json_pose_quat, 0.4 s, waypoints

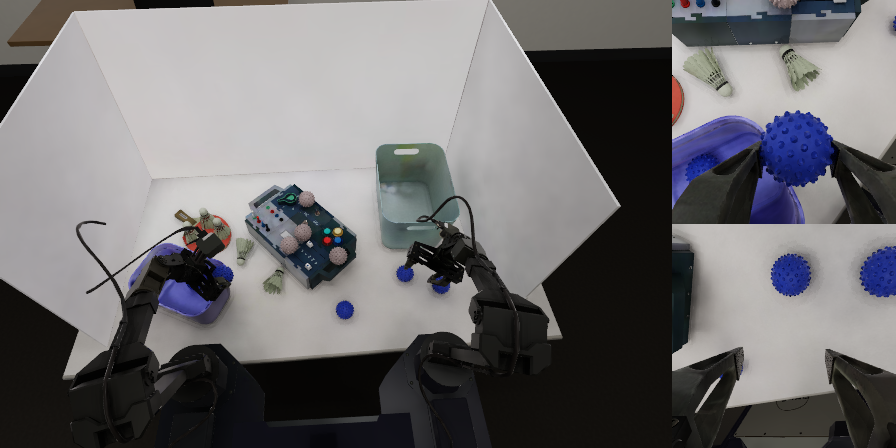R 236 -276 152, 13 29 -95, -42 -85 -32, 70. L 228 253 201, 29 -40 -87, -78 -63 2, 49. Camera -186 -22 1054, 55 -3 -83, -6 -100 0
{"right": {"position": [0.236, -0.276, 0.152], "rotation": [0.160, -0.961, 0.225, -0.031], "gripper": 0.070}, "left": {"position": [0.228, 0.253, 0.201], "rotation": [0.121, 0.874, -0.414, 0.225], "gripper": 0.049}}

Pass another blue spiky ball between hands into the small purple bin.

{"right": {"position": [0.253, -0.373, 0.086], "rotation": [-0.001, -0.945, 0.326, -0.002]}, "left": {"position": [0.230, 0.377, 0.189], "rotation": [0.024, 0.970, -0.228, 0.077], "gripper": 0.036}}
